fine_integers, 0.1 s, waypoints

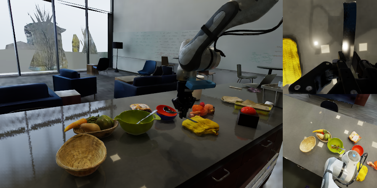R 426 -14 143, -6 2 -100, 17 99 0, 18. Camera -24 608 446, 75 -60 -27, -61 -79 5
42610,-1350,14259,-2567,-30657,-152,1759

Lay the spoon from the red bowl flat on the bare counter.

38638,634,8188,-808,-31281,-76,0
